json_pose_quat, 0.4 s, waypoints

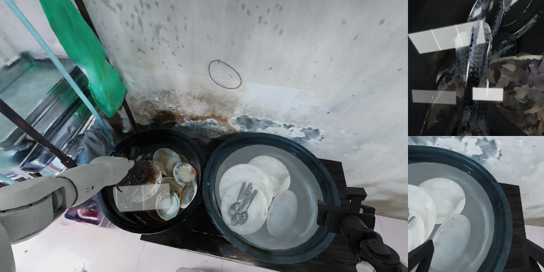R 391 -305 1099, 78 -10 -62, 1 -99 17, 89. L 560 492 758, 29 11 -95, 6 -99 -10, 26. Base. Head 8 55. Camera 151 67 1722, 57 8 -82, 14 -99 0
{"right": {"position": [0.391, -0.305, 1.099], "rotation": [0.074, 0.898, 0.040, 0.432], "gripper": 0.089}, "left": {"position": [0.560, 0.492, 0.758], "rotation": [0.054, -0.987, -0.022, -0.149], "gripper": 0.026}, "base": [0.000, 0.000, 0.000], "head": [0.142, 0.965]}

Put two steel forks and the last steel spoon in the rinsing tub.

{"left": {"position": [0.562, 0.492, 0.758], "rotation": [0.054, -0.987, -0.021, -0.150], "gripper": 0.000}}
